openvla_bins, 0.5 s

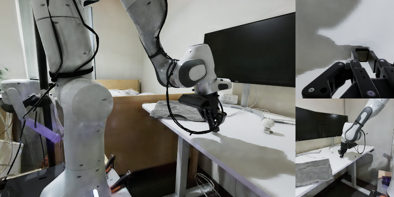R 282 124 610, 30 91 28, -37 -16 91, 22. Camera 261, 1 -98 -19

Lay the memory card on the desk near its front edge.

128 132 129 128 128 128 0
